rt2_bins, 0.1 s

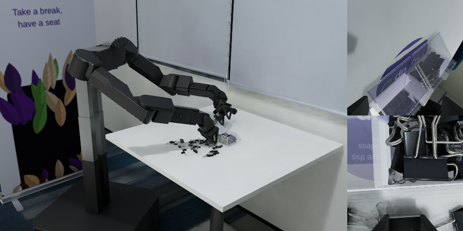R 584 57 19, 29 41 -87, 83 -56 1, 24. L 598 263 58, 40 -72 -56, 62 -24 75, 60. Camera 987 -1670 802, -32 88 -34, 94 34 0

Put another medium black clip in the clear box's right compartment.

0 127 126 139 128 128 128 206 128 128 128 128 128 128 101
